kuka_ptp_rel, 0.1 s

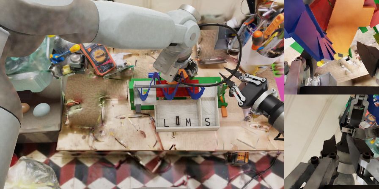R joints -80 77 43 112 164 -8 43, 462 -173 257, 80 55 -27, -60 63 -49, 17. L joints -25 -88 96 -62 52 -34 21, 556 -89 102, 21 -21 -96, 61 79 -4, 55. Camera 103 46 844, 44 1 -90, 1 -100 -1

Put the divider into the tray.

R: GRIP(18.0)
L: PTP_REL {A1 -0.04, A2 -0.05, A3 0.04, A4 0.06, A5 0.15, A6 -0.13, A7 -0.21}
L: GRIP(14.0)
